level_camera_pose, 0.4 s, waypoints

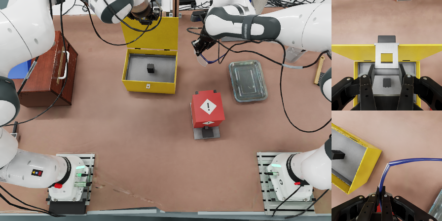R 123 832 575, -25 96 -10, 90 27 35, 8. L -116 677 639, 3 93 38, 100 0 -9, 45. Camera 1038, -4 95 32, 100 5 0
R531708394475596490590527535008 L471669410503593538600500491045

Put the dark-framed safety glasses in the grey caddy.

R531708394475596490590527535000 L471669413504592539600499490004
